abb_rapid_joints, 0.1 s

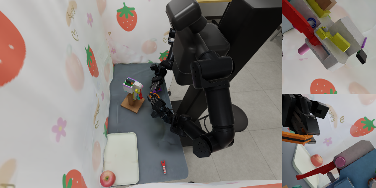R joints 23 -39 51 -94 -43 -34 31, 162 -15 132, 43 90 5, 77 -34 -54, 28. L joints 8 56 -71 -106 75 -36 -32, 207 62 170, 51 -86 9, -58 -26 77, 16. Camera 323 575 956, -5 -56 -83, -100 10 0
T_ROB_R: MoveAbsJ [23.5,-39.3,50.9,-94.5,-42.7,-33.7,30.6], vmax, fine, tool0;
T_ROB_R: g_MoveTo 27.7;
T_ROB_L: MoveAbsJ [7.8,56.1,-70.8,-105.8,74.9,-35.7,-32.1], vmax, fine, tool0;
T_ROB_L: g_MoveTo 16.0;

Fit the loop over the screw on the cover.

T_ROB_R: MoveAbsJ [17.3,-38.8,52.2,-92.9,-47.7,-27.0,38.8], vmax, fine, tool0;
T_ROB_R: g_MoveTo 27.6;
T_ROB_L: MoveAbsJ [4.2,56.3,-69.8,-100.4,77.0,-33.1,-43.8], vmax, fine, tool0;
T_ROB_L: g_MoveTo 0.0;
